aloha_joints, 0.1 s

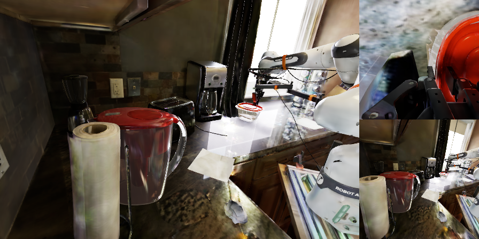R joints -113 57 65 -78 -48 107 -19, 683 244 100, 0 4 -100, -88 48 2, 22. Camera -614 356 425, 88 30 -37, 35 -94 5
[-1.975, 0.989, 1.127, -1.369, -0.840, 1.859, -0.335, 0.25]

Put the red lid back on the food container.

[-1.980, 0.981, 1.127, -1.380, -0.842, 1.860, -0.330, 0.25]
